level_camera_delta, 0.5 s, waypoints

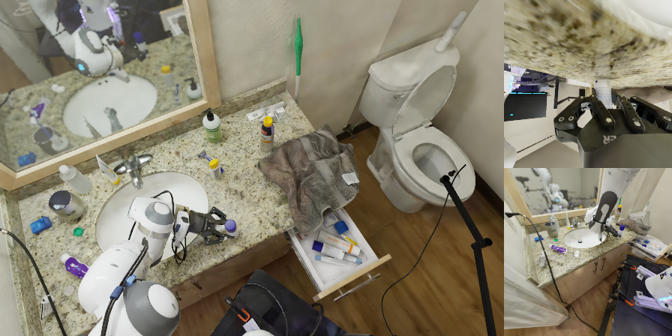R -78 1109 318, 88 47 -10, 11 -1 99, 37. Camera 1143, -1 89 46, 100 1 0

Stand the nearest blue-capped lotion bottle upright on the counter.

R496508498499500504470
